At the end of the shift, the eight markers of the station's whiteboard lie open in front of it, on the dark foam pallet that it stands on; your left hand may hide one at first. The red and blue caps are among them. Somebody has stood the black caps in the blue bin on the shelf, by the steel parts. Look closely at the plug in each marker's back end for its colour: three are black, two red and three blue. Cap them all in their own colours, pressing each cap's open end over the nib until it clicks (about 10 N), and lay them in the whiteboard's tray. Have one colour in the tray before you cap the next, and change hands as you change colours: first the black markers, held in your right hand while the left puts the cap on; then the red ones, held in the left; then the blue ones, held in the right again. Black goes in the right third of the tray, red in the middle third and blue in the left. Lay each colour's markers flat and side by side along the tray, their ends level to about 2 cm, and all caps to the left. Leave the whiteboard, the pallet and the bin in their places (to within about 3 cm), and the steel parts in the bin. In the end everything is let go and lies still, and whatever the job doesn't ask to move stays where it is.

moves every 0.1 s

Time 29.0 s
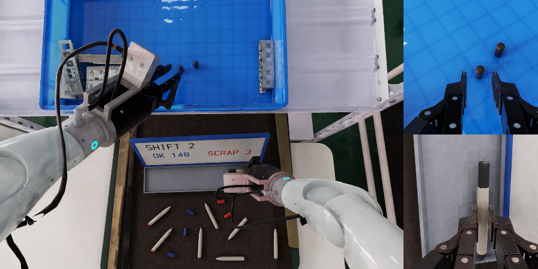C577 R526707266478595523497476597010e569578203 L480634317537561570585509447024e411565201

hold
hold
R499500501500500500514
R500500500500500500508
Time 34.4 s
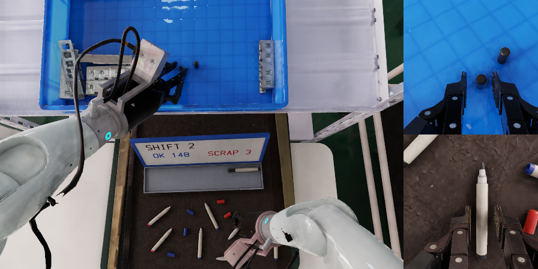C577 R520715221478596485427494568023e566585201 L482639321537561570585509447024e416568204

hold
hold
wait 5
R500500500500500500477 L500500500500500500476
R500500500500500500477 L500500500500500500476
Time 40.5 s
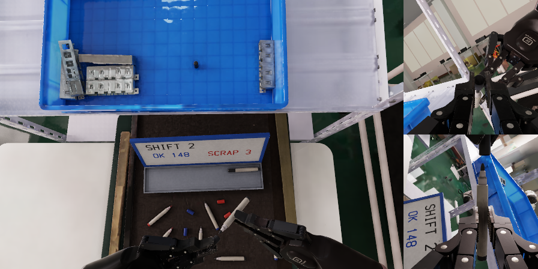C577 R510629240410509542515414549010e611596149 L501619228591478534541551424009e408613152

L499502501
hold
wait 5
L501500501
L502500502
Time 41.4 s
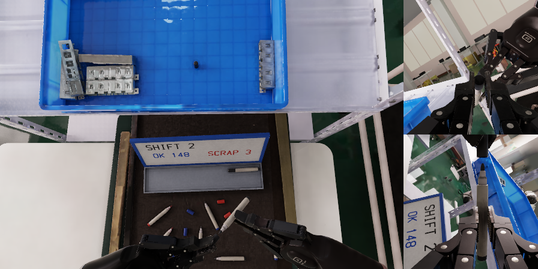C577 R510629240410509542515414549010e611596149 L501619228592479534540551424009e408612153

L502501502
L502501501
hold
hold
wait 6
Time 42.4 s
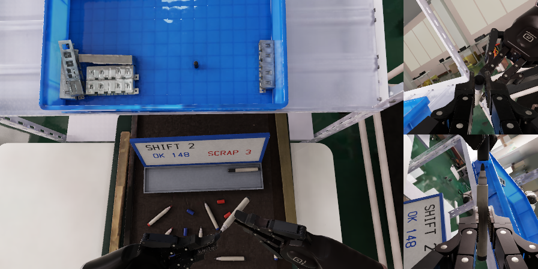C577 R510629240410509542515414549010e611596149 L502619229592479534540551424009e408612153

hold
L500501501
L501501502
L502502502
L503502503
L503503504
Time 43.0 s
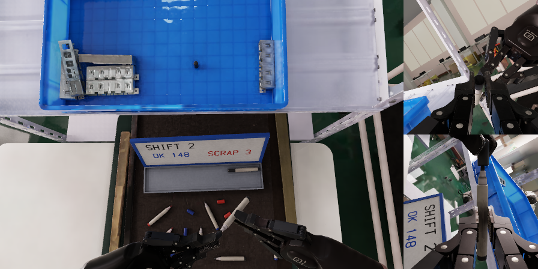C577 R510629240410509542515414549009e612596149 L502620230591479534540551424009e409613155

L504504505e501498510
L505504506e502498511
R499499499 L505504506
R498499499 L505504506
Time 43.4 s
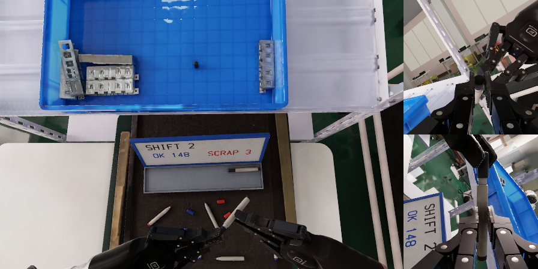C577 R510629240410509542515414549009e612596149 L504621232591479534540551424009e410613157

R498499498 L503503503
R497498496 L503503502
R495496494 L504503503
R493495492 L506505505
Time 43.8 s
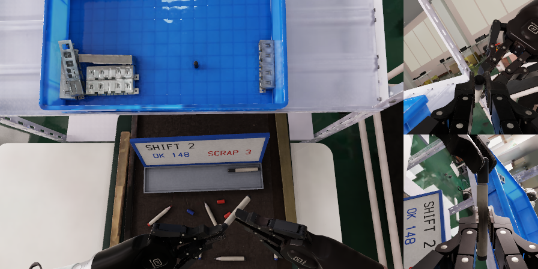C577 R511629240410510544515414549009e612595148 L505622233591478534541551424009e411613159

R492495491 L505504504
R491496490500497501491 L504504502
R491496489500497501491 L502504501
R491496489501497502491 L502504500
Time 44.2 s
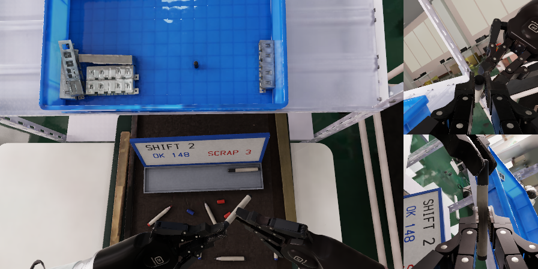C577 R511629241411510545514414549009e613595147 L506622233591478534541551424009e412613160

R491496489500497502491 L502504500
R491496489500497502491 L502504500
R491496489500497501491 L502504500
R491495489500497501491 L502504500
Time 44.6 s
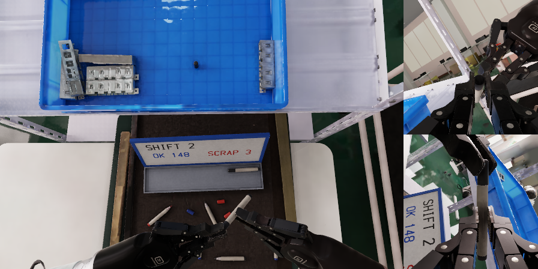C577 R511629241411510545515414549009e613595147 L506622233591478534541551424009e412613160

R491495489500497501491 L502504500
R491496489500497502491 L502504501
R491496489500497502491 L502504501
R491496489501497502491 L502504500
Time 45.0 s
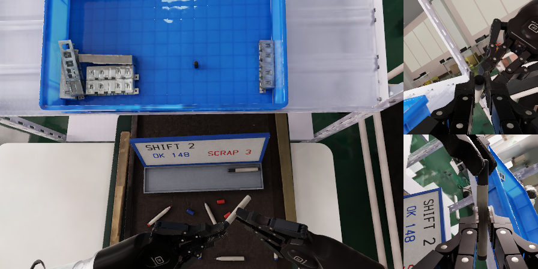C577 R511629241411510545515414549009e613595147 L506622233591478534541551424009e412613160

R491495489501497502491 L502503500
R491495489500497502491 L502503501
R491495489500497501491 L502504500
R491495489500497501491 L501504500
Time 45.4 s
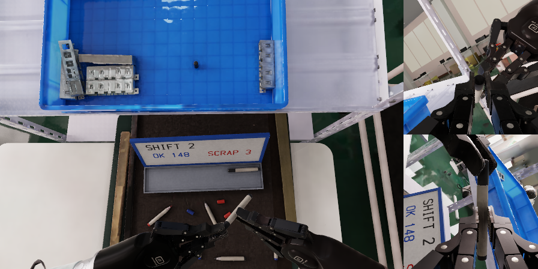C577 R511629241411510545514414549009e613595147 L506622233591478534541551424009e412613160

R491495489500497502491 L501504500
R491496489500497502491 L502504501
R491496490500497502491 L502504501
R491495490500497502491 L502504501
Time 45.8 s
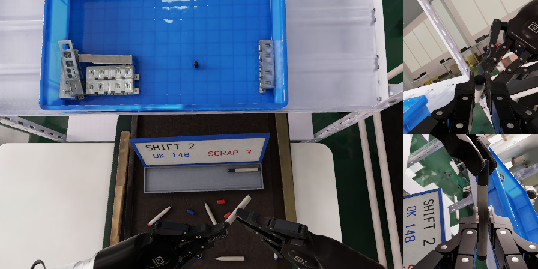C577 R511629241411510545515414549009e613595147 L506622233591478534541551424010e412613160

R491495489500497501491 L502503501
R491495489500497501491 L502503501
R491495489501497502491 L501504501
R490496489501497502491 L501504501
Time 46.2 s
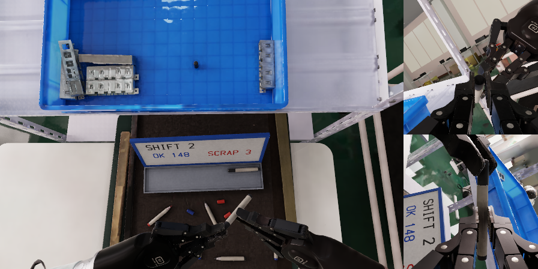C577 R511629241411510545515414549009e613595147 L506622233591478534541551424010e412613160

R490496489500497502491 L501504501
R491495489500497502491 L502504501
R494498493500497501491 L498501497500500501515
R498500496500497501491 L494498493500500501515
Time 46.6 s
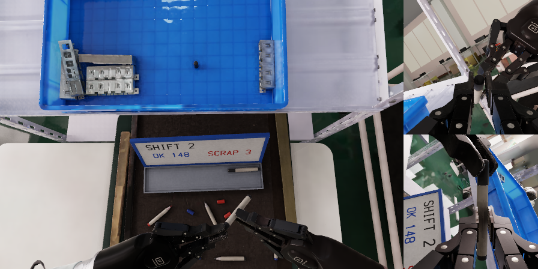C577 R511629241411510544515414549009e612595147 L506622233592478534540551424011e412613160

R502503501 L487498491499500501513
R509509510 L481499491
R509519511496500497491 L476498500496499505500
R509529512492500494491 L472497509491498510500
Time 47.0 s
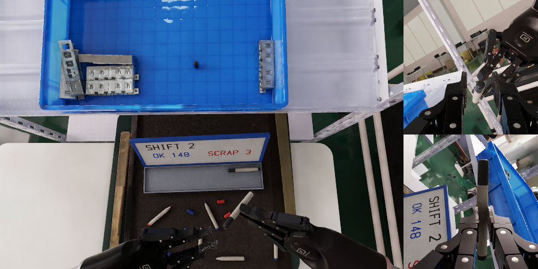C577 R514634243410513542512416553009e611596153 L500621231592484535538548421024e405609155

R507524510494500494491 L475496510494498509500
R505526509494501494491 L479498515494498510500
R504532508492501493491 L483497524491497511500
R504531507493501493491 L483493525493497511500
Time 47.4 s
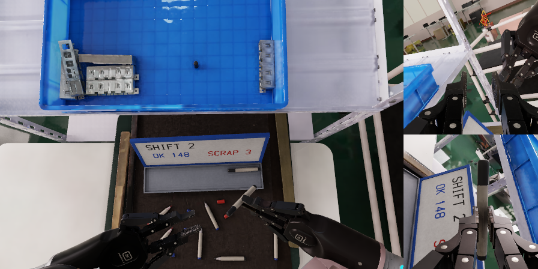C577 R516645247412525541506421561009e610594157 L493619238592500539535542416024e393598153

R504530508494501493491 L483493526493497511500
R504534509492501492491 L483493531492497511500
R504530508493501493491 L483489531495496510500
R504528508494501493491 L485487533495496509500
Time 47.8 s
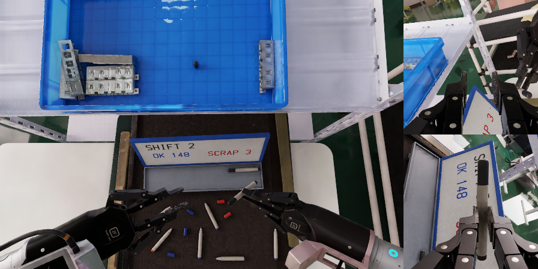C577 R518657250416537539500428569009e609593163 L488619249589517541533535413024e387587158

R504532507493502493491 L486488534493495509500
R504531509493502493491 L486484538495495509500
R504530508493502493491 L489481539496495508500
R504529508494502493491 L492482541496494507500
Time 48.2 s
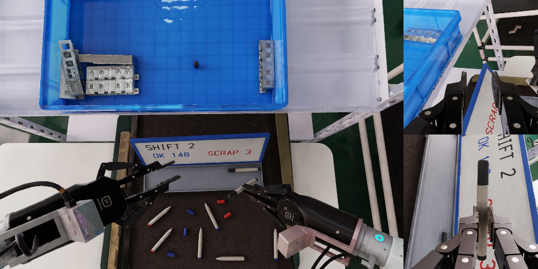C577 R520669253421549537496436577009e607592168 L484617262583533544536528411024e385577166

R504531508494502493491 L494481543496494507500
R502520505496501495491 L499484527499497504500
R502518505496501495491 L501485528499497503500
R503524506495502494491 L500495533495494504500
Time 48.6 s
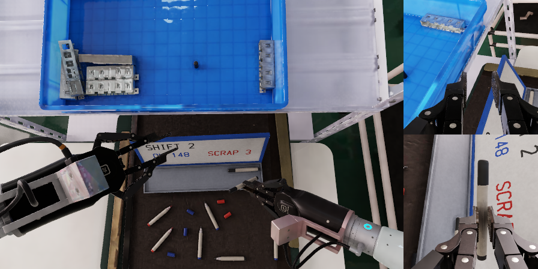C577 R522679255426557535494442581009e604591173 L482615273577542547541524412024e388572175

R504529508494502493491 L501492540495493504500
R502519505496501496491 L503488529499496502500
R502514504496501496491 L503495528498496502500
R502518503494502494491 L502505532495494503500
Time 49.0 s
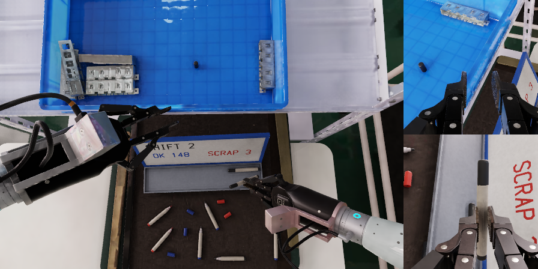C577 R523686257430564533493448585009e600591178 L483614284572547550546521414024e392568184

R502520506494502493491 L505506537495494503500
R501513504497501495491 L507500525498496502500
R502511502496501495491 L506506524498496501500
R502513502495502493491 L504513528496494501500
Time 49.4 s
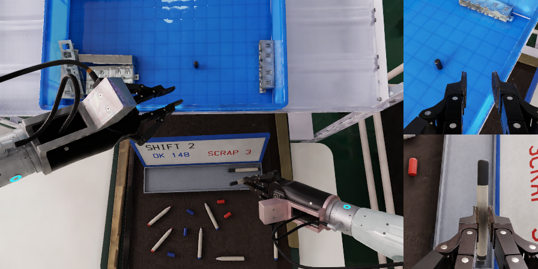C577 R524692258436571529492456589009e597589183 L484617295567553553552518416024e399565192

R501514505495503492491 L505517533495492501500
R500515503493503491491 L508515531495491501500
R500516503492503490491 L508516529495490501500
R499509504496501493491 L507508517498494501500
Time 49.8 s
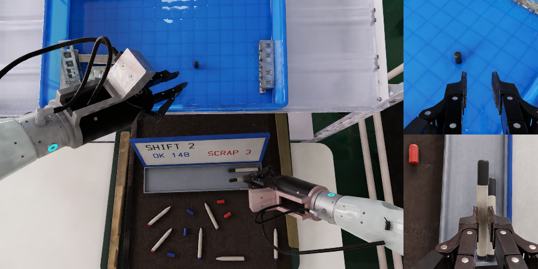C577 R525698260448582524493468594009e590584191 L485626308557559557564512424024e408564200

R500508502496502493491 L506506513499494500500
R503510501493504490491 L503509515498491500500
R499505502496501493491 L504507510498494500500
R498503501496501494491 L507502507499495500500
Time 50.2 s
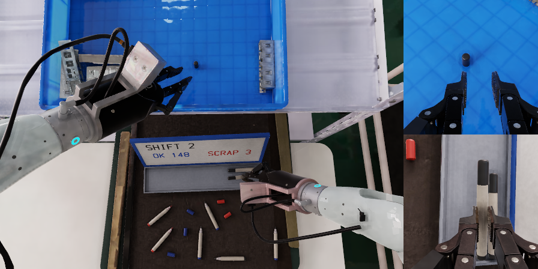C577 R525701260457588520495476597009e583581197 L486630312551560561572509431024e411563202

R503507498494504491491 L503504510499491499500
R498505501495502492491 L504504508501491500500
R498505501497501494491 L506501506501492499500
R501507500498502496491 L506500505502493500500
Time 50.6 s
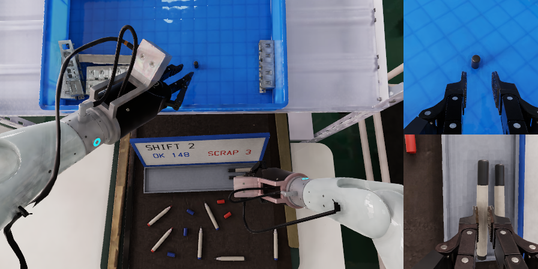C577 R526703261466593516497483598009e574578202 L486632315544560566580507441024e412562203

R499506500 L504500505503493500500
R500506500 L507501503503496501500
R500507498 L506504502
R499507498 L504507502
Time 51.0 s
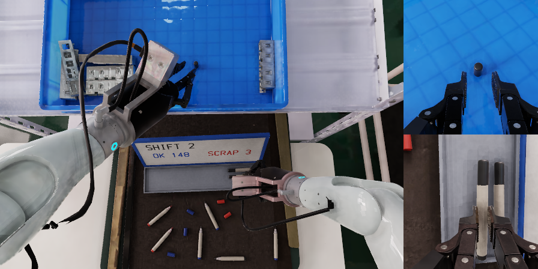C577 R526705261468593516497482598009e571580202 L488632318539558571584509447024e414563204

R499506499 L502505504
R498505498 L501504504
R498505498 L501503503
R498504498 L500502502
